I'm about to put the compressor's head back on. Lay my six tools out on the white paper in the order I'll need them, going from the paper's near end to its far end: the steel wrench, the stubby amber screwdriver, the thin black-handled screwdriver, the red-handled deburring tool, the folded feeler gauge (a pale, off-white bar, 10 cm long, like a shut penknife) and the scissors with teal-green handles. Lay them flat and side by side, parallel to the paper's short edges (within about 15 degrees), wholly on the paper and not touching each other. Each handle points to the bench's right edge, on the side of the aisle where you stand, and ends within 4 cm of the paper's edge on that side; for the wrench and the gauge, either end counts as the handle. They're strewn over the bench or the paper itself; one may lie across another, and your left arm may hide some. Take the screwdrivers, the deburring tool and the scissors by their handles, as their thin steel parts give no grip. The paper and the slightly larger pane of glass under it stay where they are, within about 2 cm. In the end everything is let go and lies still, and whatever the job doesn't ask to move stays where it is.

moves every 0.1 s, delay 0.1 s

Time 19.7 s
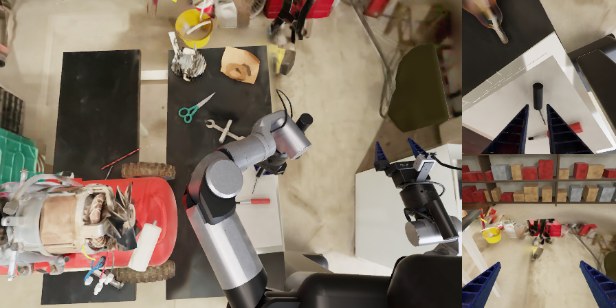C578 R628717309490525596599502510104e644711178 L525745288489598484587502451026e489646267

L500508500
L499506500
L499504500
L499504501
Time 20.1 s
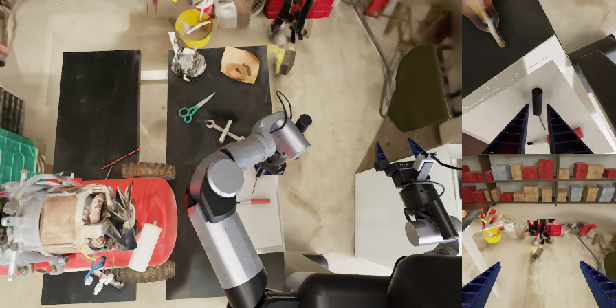C578 R628717309490525596599502510104e644711178 L525747288489598484587502451026e490647267

L499504500
L499504500
L499504500
L499504500
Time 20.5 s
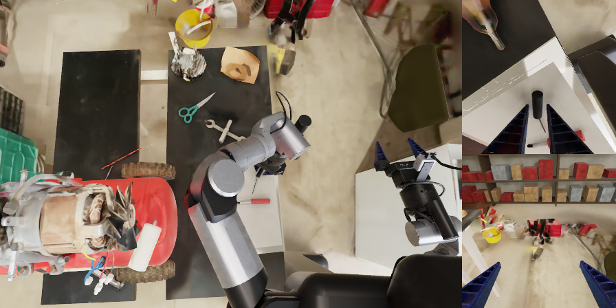C578 R628717309490525596599502510104e644711178 L525748288489598484587502451026e490648267

L499504500
L499504500
L499504500
L499505500
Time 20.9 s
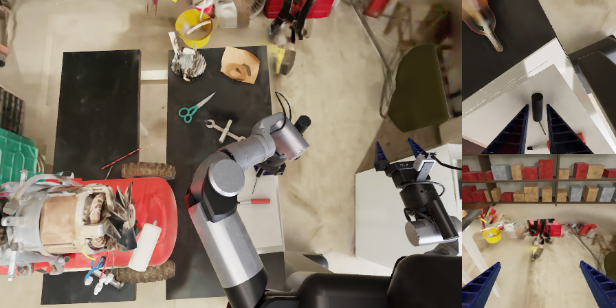C578 R628717309490525596599502510104e644711178 L525749288489598484587502451026e490648267

L500500500
hold
L500500500
hold
L499500500500500500475
L499499500500500500475
L499500500500500500487
L499500500500500500487
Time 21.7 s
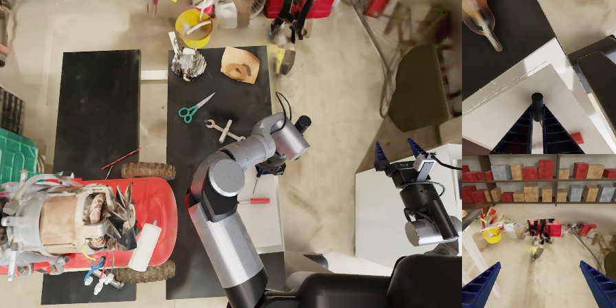C578 R628717309490525596599502510104e644711178 L525749288489598484587502451013e490648267

L500492499500500500487
L500485499
L501474495
L502466490
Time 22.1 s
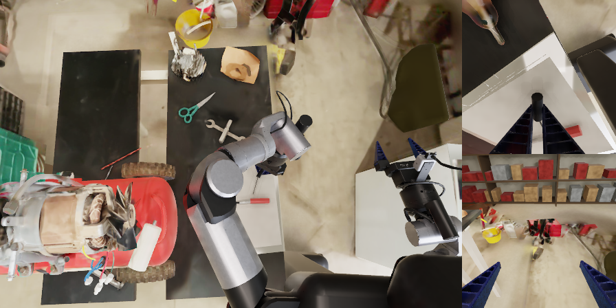C578 R628717309490525596599502510104e644711178 L525745287489598484587502451013e489646266

L502478494
L501494499
hold
hold
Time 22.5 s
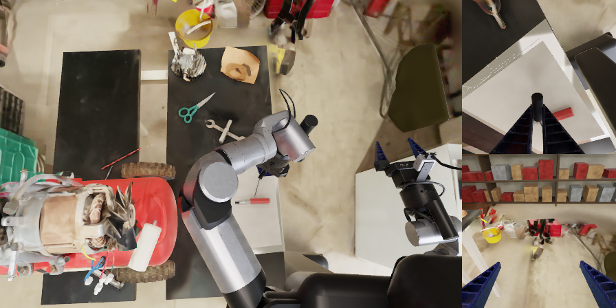C578 R628717309490525596599502510104e644711178 L525738285489598484587502451013e486640265

L501495487500506500490
L502490475500511500490
L504492475501516499490
L503496480501519499490
L503498483500520499490
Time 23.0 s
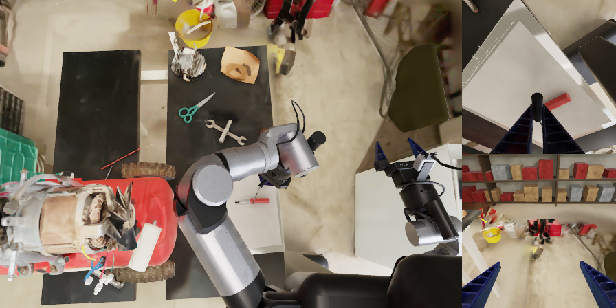C578 R628717309490525596599502510104e644711178 L526735275487598488574502433013e485638264

L502499485500519500490
L502500485501519500490
L502500485500519500490
L502499485500519500490
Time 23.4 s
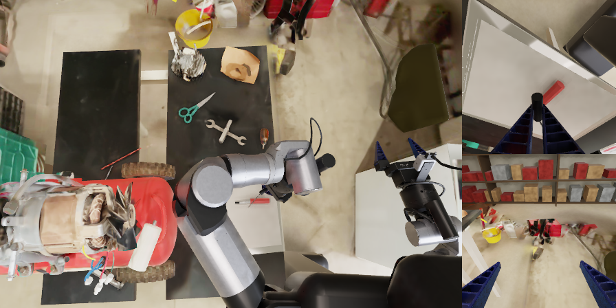C578 R628717309490525596599502510104e644711178 L527735269484598492553502415013e485637264

L501499486500519500490
L501500484500520500490
L501500485500520500490
L502500484499520501490
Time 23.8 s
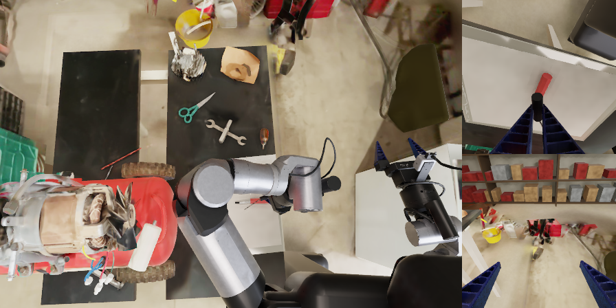C578 R628717309490525596599502510104e644711178 L527735264483598497530502405013e485636264

L501500485500519501490
L500502485500519501490
L500504484499519501490
L501515487499516501490
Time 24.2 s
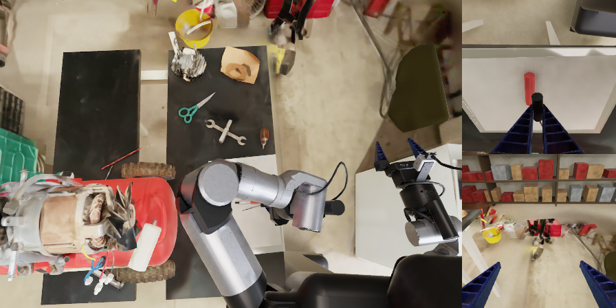C578 R628717309490525596599502510104e644711178 L528736258482598502502502400013e487637265

L500525491500512502490
L499525493499506501490e503527504
L499521497e497526501
L500515500
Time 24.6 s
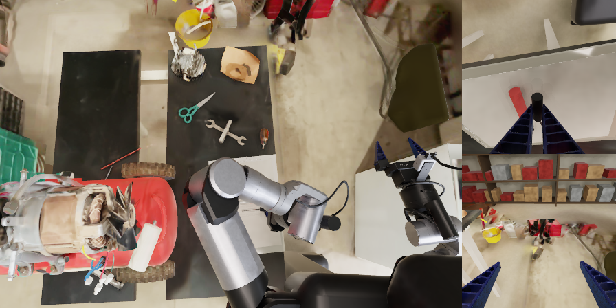C578 R628717309490525596599502510104e644711178 L528745255481598504488502401013e490644267

L500510500
L499505500500500501514
L500502500500500500508
L500501500500499500505e496507498
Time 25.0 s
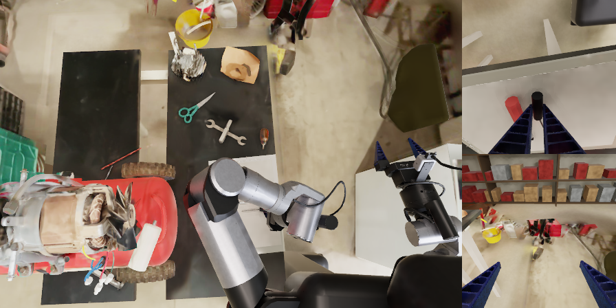C578 R628717309490525596599502510104e644711178 L528748255481598504488502401019e490648267

Le496507498
L500492501
L500484502
L501468501
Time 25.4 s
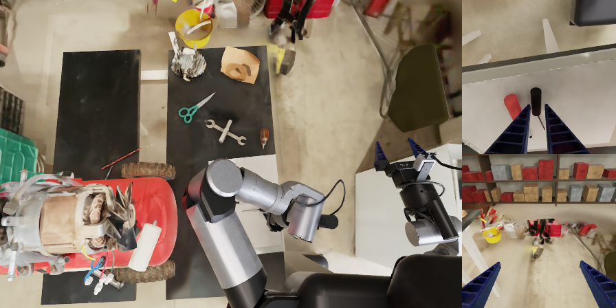C578 R628717309490525596599502510104e644711178 L528746255481598503489501401021e489647266

L501456501
L502471503
L502492503
hold
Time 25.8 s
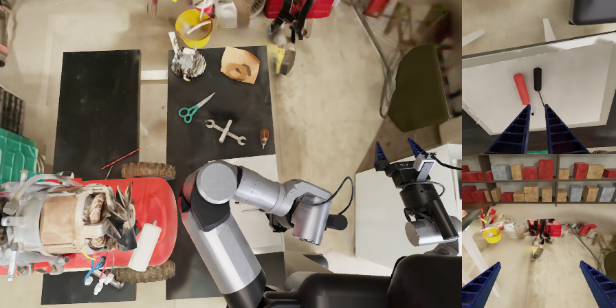C578 R628717309490525596599502510104e644711178 L528734255481598504489502401021e487640265

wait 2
L499500502e500500500
L499501507500497501500e500500500
L498503513499492501500e499500500
L496505519499489501500e498501499
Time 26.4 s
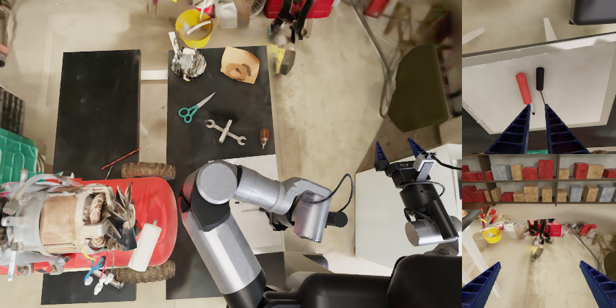C578 R628717309490525596599502510104e644711178 L528734257480598503492501400021e487640265

L494506525499486501500e498501499
L493507529499482501500e498502499
L490508534500480501500e498502500
L487508537500479501500e498502499
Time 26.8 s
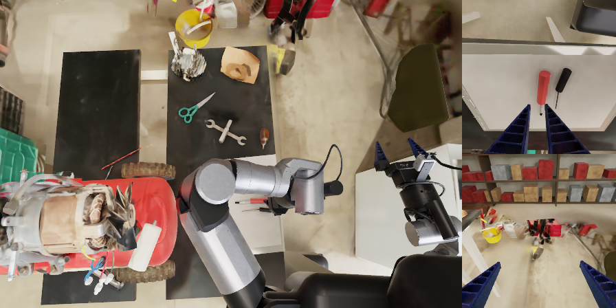C578 R628717309490525596599502510104e644711178 L526737267479598497514500401021e486640265

L484507540500477500500e497502499
L481506543501476499500e497502499
L477504546502475499500e496502499
L473502546503475499500e497503499
